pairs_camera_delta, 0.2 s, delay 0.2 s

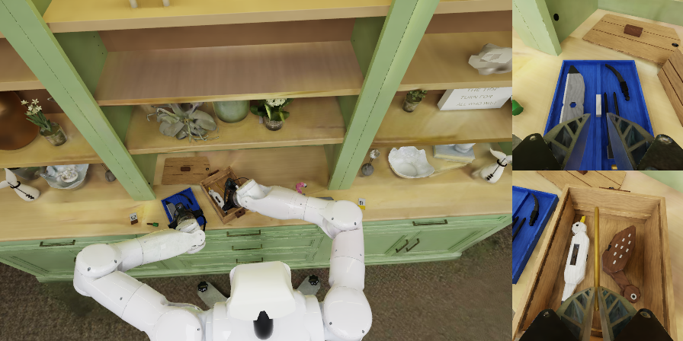R -103 131 1334, -32 13 94, 74 -59 33, 6. L -313 187 1324, -32 -14 94, 88 -40 24, 18. Camera 1265, -2 -54 -84

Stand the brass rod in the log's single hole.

R: position x=+50 y=-8 z=-44 rotation rx=+3.2 ry=-4.3 rz=-14.8 grip=-6 | L: position x=+0 y=+0 z=+0 grip=+1
